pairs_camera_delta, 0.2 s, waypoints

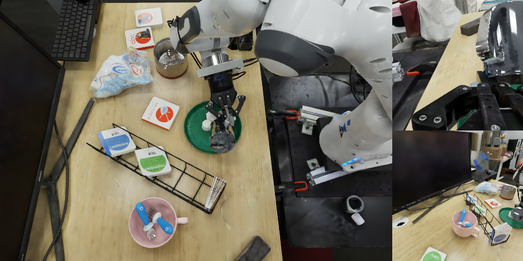R 106 -13 850, 21 97 -13, -97 23 13, 7. Camera 851, 0 -37 -93

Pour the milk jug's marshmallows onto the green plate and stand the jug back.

position x=+1 y=-6 z=-1 rotation rx=-6.1 ry=+0.8 rz=+1.3 grip=-7
